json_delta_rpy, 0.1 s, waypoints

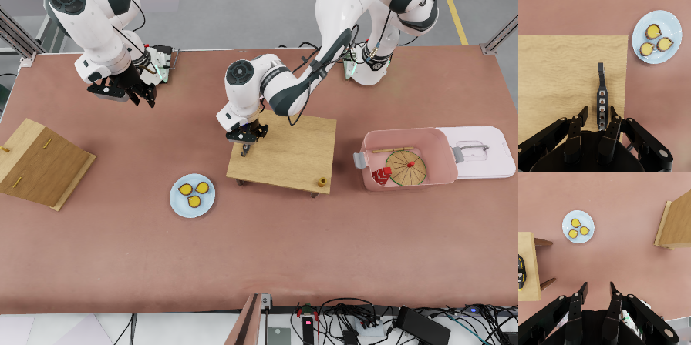R 366 -353 338, 0 0 -100, -18 -98 0, 49. L 420 -19 187, -1 1 -100, -18 -98 0, 50. Camera 869 35 1046, -34 -2 -94, 0 100 -2

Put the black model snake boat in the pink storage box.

{"right": {"position": {"x": -0.1, "y": 0.2, "z": 0.0}, "rotation": {"roll": 0.1, "pitch": 0.1, "yaw": 0.7}, "grip": 0.53}, "left": {"position": {"x": 4.3, "y": -7.0, "z": -7.0}, "rotation": {"roll": -0.1, "pitch": -0.4, "yaw": -0.4}, "grip": 0.56}}
